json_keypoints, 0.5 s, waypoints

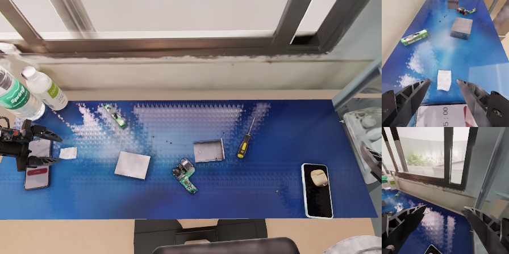R 253 -405 260, 89 37 -27, 39 -92 0, 79. L 349 422 43, 3 -60 -80, -100 -5 0, 56. Camera 99 26 794, 37 -2 -93, -6 -100 0
{"right": {"points": [146.9, -449.5, 291.7, 234.3, -359.0, 259.9, 272.6, -450.1, 259.7]}, "left": {"points": [345.5, 493.9, 139.0, 311.3, 419.8, 43.1, 387.6, 423.7, 43.3]}}

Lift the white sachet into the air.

{"left": {"points": [345.1, 491.7, 103.3, 311.1, 417.6, 7.5, 386.3, 421.4, 7.5]}}
